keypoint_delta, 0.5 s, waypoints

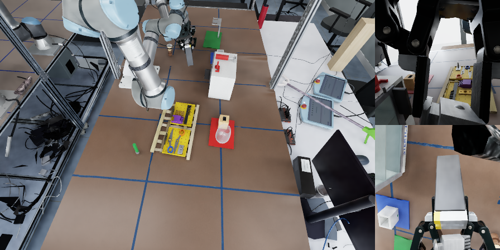R 6 721 1205, 18 88 43, -98 21 -2, 36. L 17 793 1171, 13 32 -94, -99 14 -9, 43. Camera 1014, 1 82 57, 100 -1 0

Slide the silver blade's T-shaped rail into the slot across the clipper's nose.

R500485429439526466508505468 L500500500540494503460505496
